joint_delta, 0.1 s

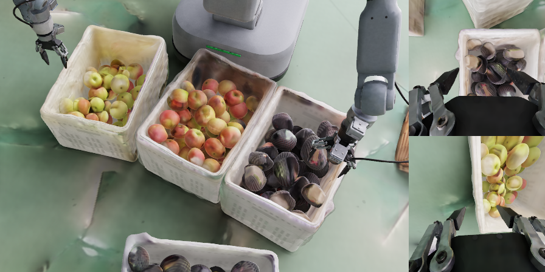R joints -116 -54 7 79 -47 20 33, 446 -543 338, 15 9 -98, -6 100 8, 74. L joints 111 53 -20 -75 -128 21 30, 563 485 401, 34 -12 -93, -20 -98 6, 101. Camera 1193 262 1496, -48 -13 -86, -33 94 4

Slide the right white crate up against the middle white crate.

R520506480531492490497499 L500500500500500500500499
